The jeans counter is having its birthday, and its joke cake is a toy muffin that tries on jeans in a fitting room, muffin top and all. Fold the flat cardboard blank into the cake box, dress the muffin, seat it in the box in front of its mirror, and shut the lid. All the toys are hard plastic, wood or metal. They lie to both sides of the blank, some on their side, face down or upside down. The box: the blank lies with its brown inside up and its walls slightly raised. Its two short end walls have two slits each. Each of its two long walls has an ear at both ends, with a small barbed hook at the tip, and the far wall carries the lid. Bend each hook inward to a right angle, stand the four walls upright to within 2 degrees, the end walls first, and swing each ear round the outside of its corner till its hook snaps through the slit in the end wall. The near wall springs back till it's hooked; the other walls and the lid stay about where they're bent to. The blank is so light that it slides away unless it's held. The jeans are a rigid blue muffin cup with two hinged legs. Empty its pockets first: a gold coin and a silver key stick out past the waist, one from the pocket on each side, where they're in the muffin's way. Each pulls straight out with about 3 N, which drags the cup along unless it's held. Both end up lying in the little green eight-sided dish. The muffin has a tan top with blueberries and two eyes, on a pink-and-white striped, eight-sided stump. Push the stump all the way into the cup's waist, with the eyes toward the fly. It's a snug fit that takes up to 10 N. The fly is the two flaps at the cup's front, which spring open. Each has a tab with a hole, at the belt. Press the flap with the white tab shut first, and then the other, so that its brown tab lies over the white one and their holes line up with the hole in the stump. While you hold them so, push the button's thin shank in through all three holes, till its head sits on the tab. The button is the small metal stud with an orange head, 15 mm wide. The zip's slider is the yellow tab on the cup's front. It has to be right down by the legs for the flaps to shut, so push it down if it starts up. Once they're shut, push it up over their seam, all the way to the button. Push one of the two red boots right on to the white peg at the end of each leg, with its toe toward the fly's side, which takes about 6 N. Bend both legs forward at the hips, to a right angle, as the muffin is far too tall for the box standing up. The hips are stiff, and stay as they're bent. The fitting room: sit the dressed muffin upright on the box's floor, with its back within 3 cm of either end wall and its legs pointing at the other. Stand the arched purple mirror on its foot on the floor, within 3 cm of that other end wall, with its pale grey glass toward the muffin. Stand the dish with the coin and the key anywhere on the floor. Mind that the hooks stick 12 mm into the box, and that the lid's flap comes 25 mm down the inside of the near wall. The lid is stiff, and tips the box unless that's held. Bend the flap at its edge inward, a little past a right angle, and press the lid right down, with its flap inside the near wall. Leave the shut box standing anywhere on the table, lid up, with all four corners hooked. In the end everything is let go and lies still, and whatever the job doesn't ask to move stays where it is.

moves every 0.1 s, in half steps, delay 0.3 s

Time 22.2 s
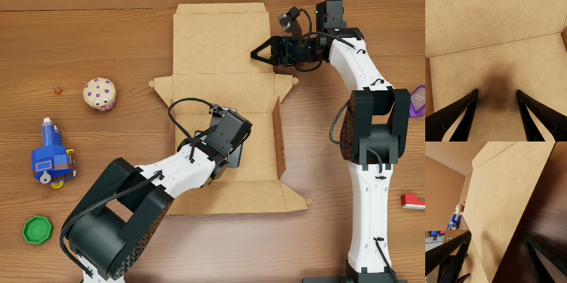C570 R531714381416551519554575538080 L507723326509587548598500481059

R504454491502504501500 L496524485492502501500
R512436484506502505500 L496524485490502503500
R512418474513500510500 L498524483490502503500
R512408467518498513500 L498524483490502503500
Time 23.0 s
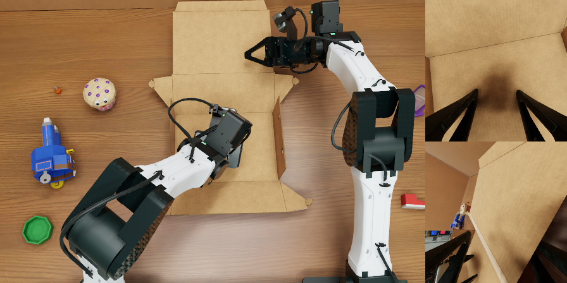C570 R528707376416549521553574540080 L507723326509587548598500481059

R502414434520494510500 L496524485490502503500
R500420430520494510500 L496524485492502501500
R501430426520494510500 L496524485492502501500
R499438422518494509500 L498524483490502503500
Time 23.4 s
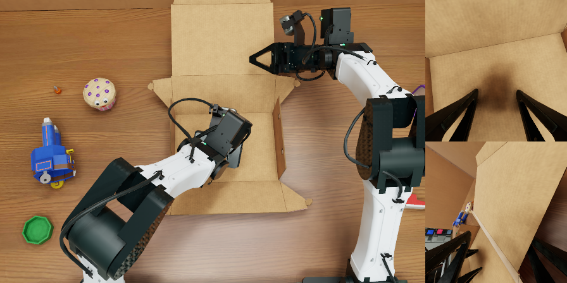C570 R530699369415546526553571547080 L507723326509587548598500481059

R499448422516494509500 L498524483490502503500
R498458429514494508500 L496524485492502501500
R496464435511494508500 L496524485490502503500
R495470449504494508500 L496524485490502503500
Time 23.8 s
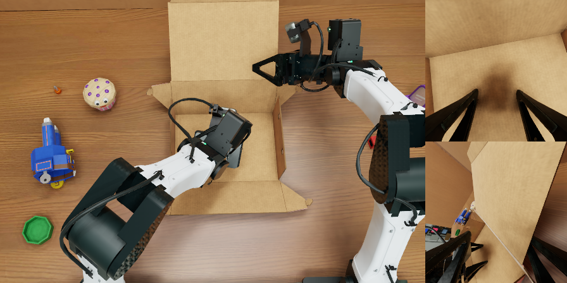C570 R530693361415542531552566554080 L507723326509587548598500481059

R495472454502494507500 L496524485492502501500
R495474456504494508500 L496524485492502501500
R495476454504494508500 L498524483490502503500
R495476454504494508500 L498524483490502503500
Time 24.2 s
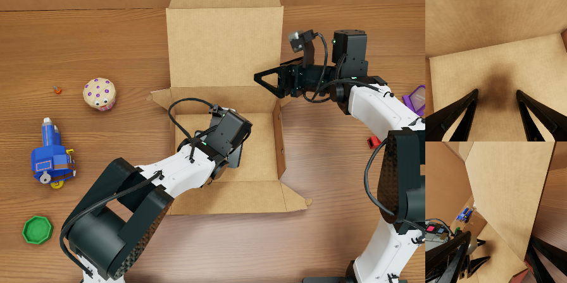C570 R531690355415540533552562559080 L507723326509587548598500481059

R495476454501494508500 L498524483490502503500
R495478454501494508500 L496524485490502503500
R495478456501494508500 L496524485490502503500
R493478462501494508500 L496524485492502501500
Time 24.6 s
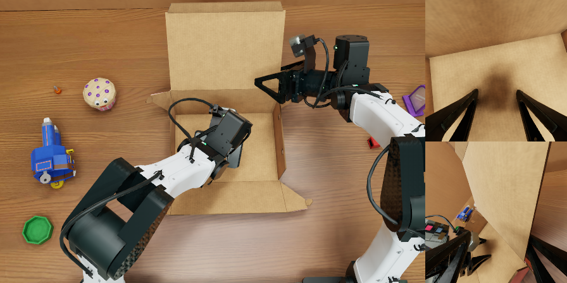C570 R531690352415539534552560561080 L507723326509587548598500481059

R494480468500494507500 L496524485492502501500
R493480470498494509500 L496524485490502503500
R493480470498494509500 L496524485490502503500
R493480470497494508500 L498524483490502503500
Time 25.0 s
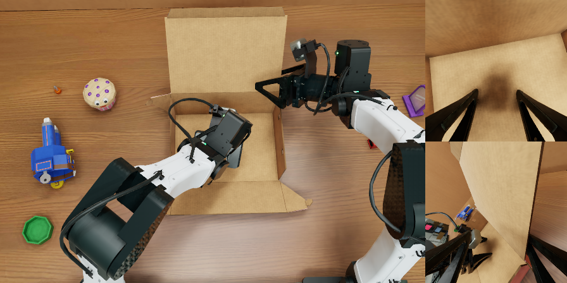C570 R531689350415538535552559562080 L507723326509587548598500481059

R492480477497494508500 L496524485490502503500
R492482484498494506500 L496524485492502501500
R492482487500494507500 L496524485492502501500
R493484490501494506500 L496524485490502503500
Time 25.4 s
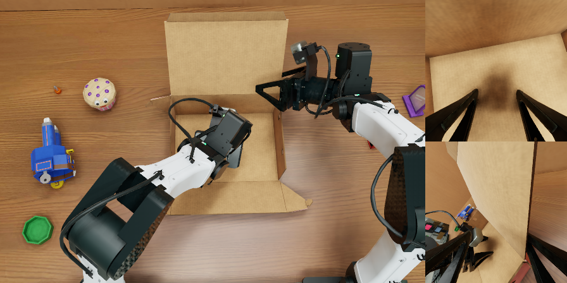C570 R531689348415538535552559562080 L507723326509587548598500481059

R492484491501494506500 L498524483490502503500
R490486493504494505500 L498524483490502503500
R491486496504494505500 L496524485490502503500
R491486496502496504500 L496524485490502503500
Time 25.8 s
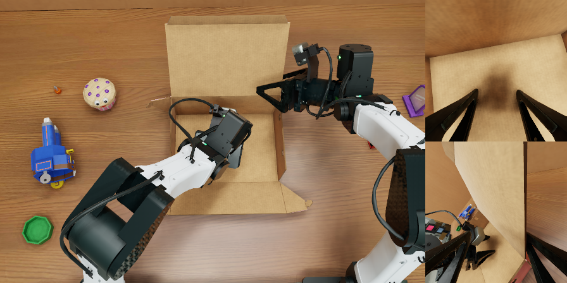C570 R532689347414538535551561560080 L507723326509587548598500481059

R491488496503496502500 L496526485490502503500
R492490497 L498526483490502503500
R492492497 L496526482490502503500
R494494498 L496528482490502503500
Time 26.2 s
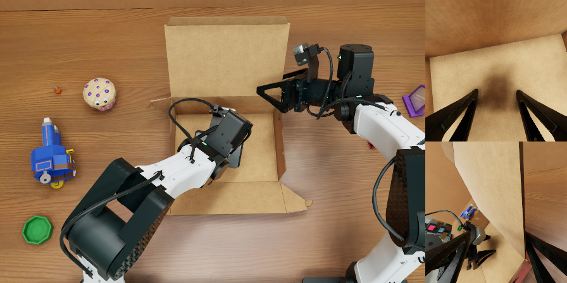C570 R531688346414537534550561561081 L507723326509587548598500481059

R494496498 L496528482489502502500
R496498499 L496530482489504502500
R496500499 L496530482489504502500
R496500499 L497530480489504502500
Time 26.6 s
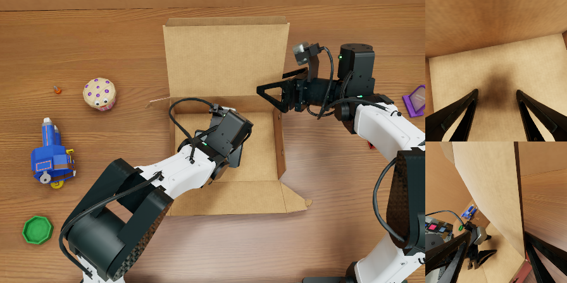C570 R531687346413536534549561561081 L507723326508587549598501482059

R496500499 L499530482489504502500
R496500499 L500530480489504502500
L500530480489504502500
L497530480489504502500
L497532480489504502500
L498532479489504502500
R497506498 L498532479489504502500
R499514494 L498532479488504503500
R500518493 L498532479486504502500
R500518493 L498532479486504502500
R500518493 L498532479487504500500
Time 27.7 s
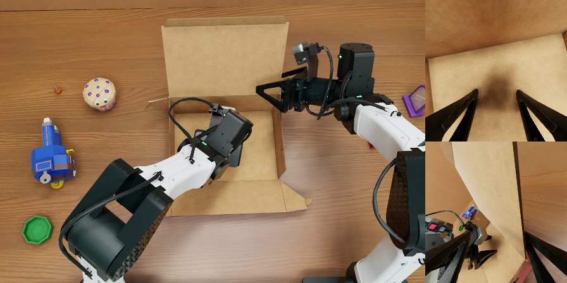C570 R531687346413535534549561563081 L506722327508586550598501482059

R500518493 L500532480487506500500
R500518493 L500532477486506502500
R500518493 L500532477486506502500
R500518493 L500532477486506502500
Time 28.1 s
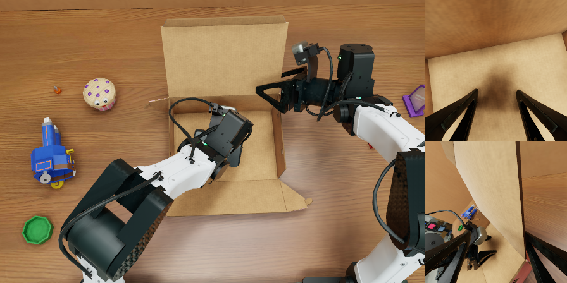C570 R530686346413535534549560564081 L506722327508586550598501482059

R500518493494500498500 L500532477486506502500
R500518493 L501532478487506500500
R500518493493500500500 L501532478487506500500
R500518493493500500500 L500534477486506502500
R500518493493500500500 L500532477486506502500
R500518493 L500532477486506502500
R500518493 L500532477486506502500
R521516498494500498495 L501532478487506500500
R542516504494500498495 L501532478487506500500
R562510514496500499492 L500532477486506502500
R576504529503504500492 L497530480488504503500
R588502543510506497492 L495528484490502503500
R593510549509508494492 L492524487492502504500
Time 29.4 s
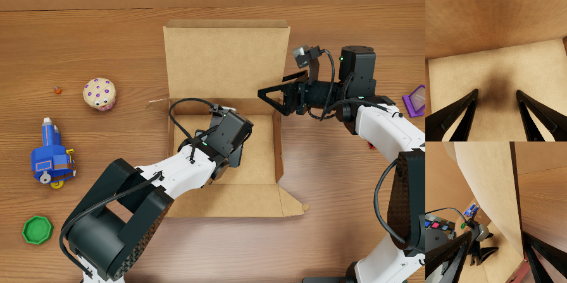C570 R532688344412536530547563562076 L507723326509587549598500482059

R580528547506510489494 L491524486490502503500
R565546543502514487500 L490524487490502503500
R557562540499518482500 L490524487490502503500
R555570541494520481500 L490524487490502503500
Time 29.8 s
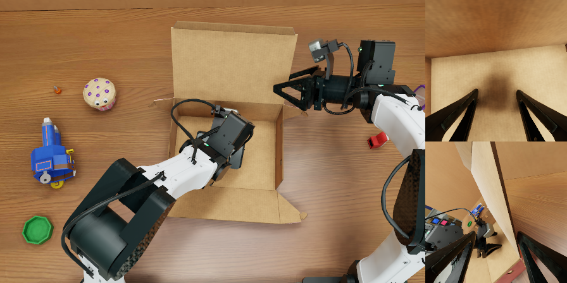C570 R538681344408529526539565565064 L508723325509587548598500481059

R568574543483530472500 L490524487490502503500
R582578544473540462500 L490524487490502503500
R588578543469546452500 L490524487490502503500
R589578544467548443500 L490524487490502503500
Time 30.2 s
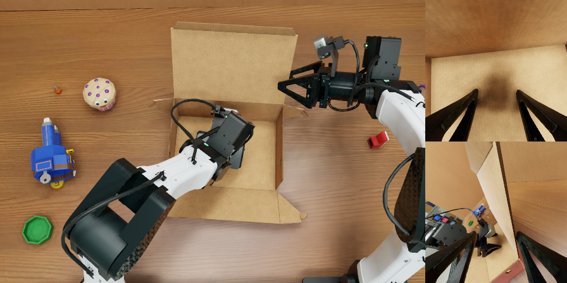C570 R539679344407527525537563569063 L508723325509587548598500481059

R595570546468550439500 L491524486490502503500
R602566544469550435500 L490524487490502503500
R607562540470548433500 L490524487490502503500
R610560537470546433500 L490524487490502503500
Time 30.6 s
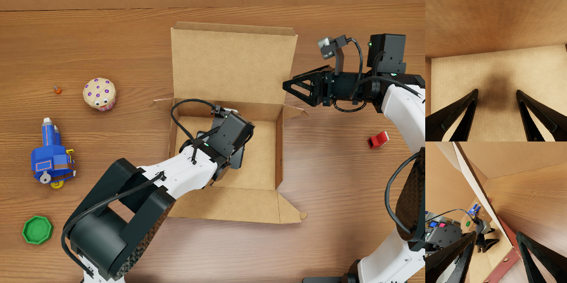C570 R543682345413540528549567555063 L508723325509587548598500481059

R611560535470544430500 L491524486490502503500
R613562532468542429500 L491524486490502503500
R617568530467540428500 L490524487490502503500
R617580527465540427500 L490524487490502503500
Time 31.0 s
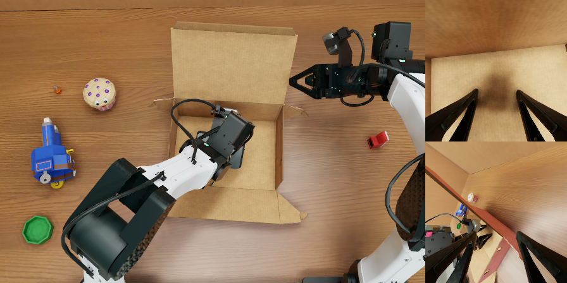C570 R549684347426560531567563539063 L508723325509587548598500481059

R616588522463536425500 L490524487490502503500
R614588518462534424500 L491524486490502503500
R610590517467530428500 L490524487490502503500
R604592515471528431500 L490524487490502503500
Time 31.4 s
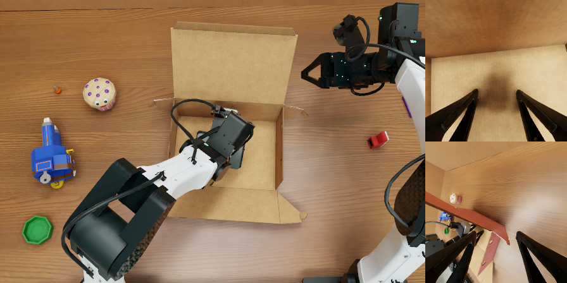C570 R557683349444577530583551524063 L508723325509587548598500481059

R594584508476524442500 L490524487490502503500
R584580505481520451500 L490524487490502503500
R576574505485518459500 L490524487490502503500
R569576504486516465500 L490524487490502503500
